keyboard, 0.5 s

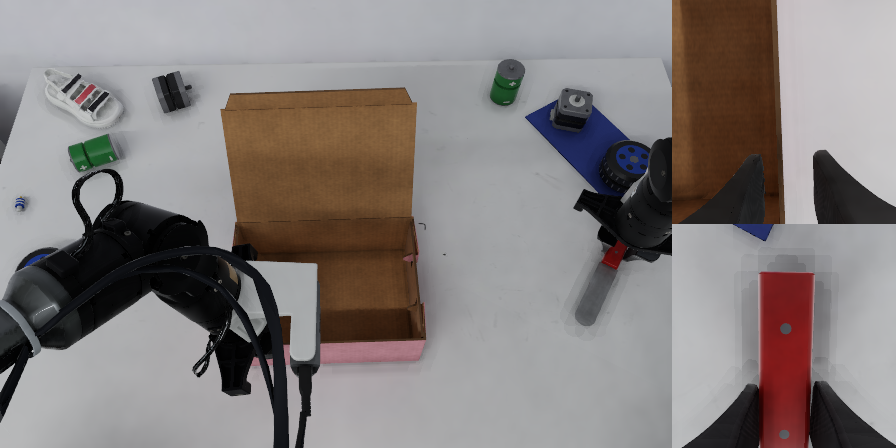R 339 674 345, 10 99 13, 84 -1 -54, 19. L -84 603 204, 28 96 -1, 3 -1 -100, 20. Camera 706, -2 87 49, 100 2 0

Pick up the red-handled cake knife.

R> a19 r1 s31 q20 l1 x19
